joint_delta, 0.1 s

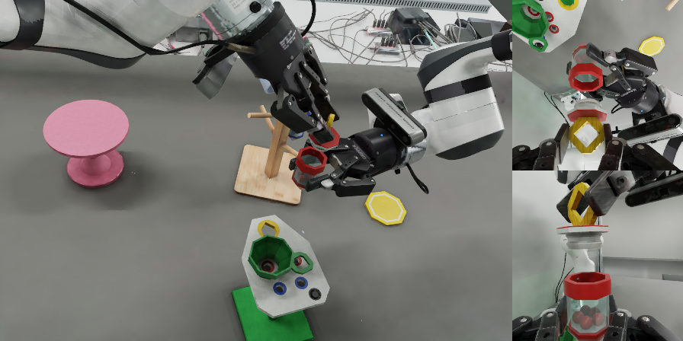R joints 66 14 -31 -136 107 92 -145, 282 -1 300, -35 93 2, 93 36 0, 40. L joints -20 -8 -26 -121 -56 122 -85, 284 -10 407, -28 -67 -69, 92 -39 1, 38. Camera -116 197 787, 63 -19 -75, -13 -98 14

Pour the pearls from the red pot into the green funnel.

R500500500500500500500460 L505503504513517478487462
